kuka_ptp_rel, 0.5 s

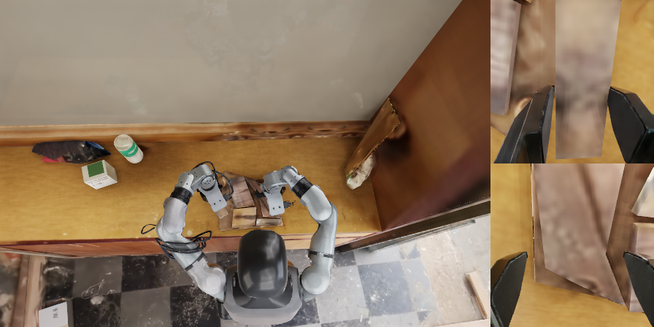R joints -111 -33 91 36 -2 -62 71, 294 -35 868, -1 0 -100, -21 98 0, 74. L joints -116 63 -113 24 -26 -43 -80, 282 165 879, -15 -8 -99, -50 87 1, 39. Camera 21 58 1888, 36 -1 -93, 1 -100 1

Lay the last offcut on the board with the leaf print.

R: GRIP(74.4)
L: PTP_REL {A1 -2.62, A2 -6.58, A3 -3.80, A4 -0.56, A5 4.00, A6 -11.57, A7 5.22}
L: GRIP(28.3)
